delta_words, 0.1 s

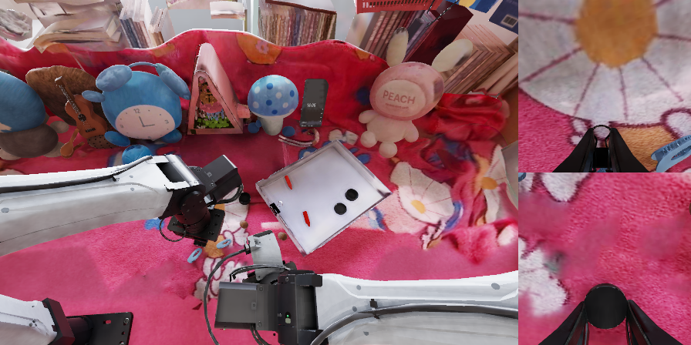R 34 532 48, -10 94 32, 94 -1 33, 31. L -112 534 144, -2 100 -2, 98 1 -22, 13. Camera 547, 3 86 50, 100 -4 0

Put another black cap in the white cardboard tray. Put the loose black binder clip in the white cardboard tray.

R right 4 up 28 away 2 cw 1 close 31 L right 0 close 13
